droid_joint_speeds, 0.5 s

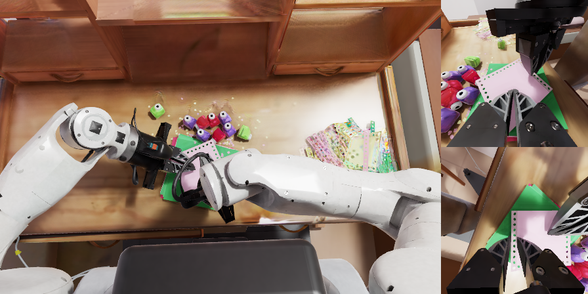R joints -61 -58 13 -123 -47 59 80, 187 14 28, 2 19 -98, 93 35 8, 10. L joints 81 -40 -50 -102 -4 2 -66, 245 67 32, -20 -72 -66, -96 27 0, 0. Camera 96 -2 832, 23 -1 -97, -3 -100 0

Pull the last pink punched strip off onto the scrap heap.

[-0.62, -0.20, 0.45, -0.04, -0.65, 0.00, 0.22, 0.92, 0.01, 0.00, 0.01, -0.02, 0.01, 0.01, 0.01, 1.00]
